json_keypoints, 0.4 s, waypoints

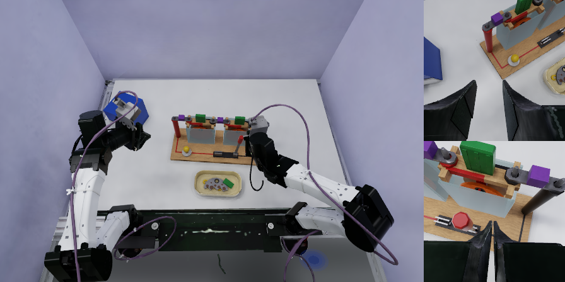R 301 -144 149, 90 15 -41, 18 -98 3, 0. L 270 241 253, 73 -53 -43, -58 -81 0, 35. Camera -167 9 942, 50 -1 -86, 0 -100 0
{"right": {"points": [193.2, -161.8, 197.7, 299.6, -134.3, 148.5, 303.1, -154.0, 149.2]}, "left": {"points": [181.6, 303.9, 304.8, 253.9, 218.5, 253.5, 285.6, 262.9, 253.2]}}

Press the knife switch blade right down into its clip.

{"right": {"points": [197.0, -161.2, 205.9, 305.3, -134.9, 160.3, 308.3, -154.6, 160.4]}, "left": {"points": [181.6, 304.3, 304.9, 254.0, 219.3, 253.1, 285.4, 263.5, 253.0]}}
